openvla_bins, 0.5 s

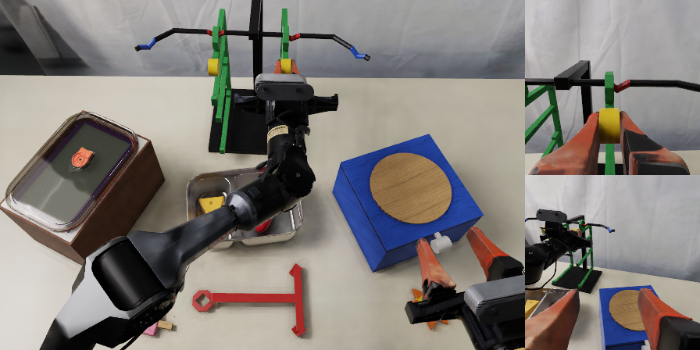R 228 84 555, -19 -75 63, 98 -19 8, 59. L 39 -178 764, 1 -87 49, 100 1 -1, 16. Camera 849, 0 -50 -86

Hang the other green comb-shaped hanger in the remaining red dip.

128 128 128 128 128 128 146 128 128 127 128 129 127 109
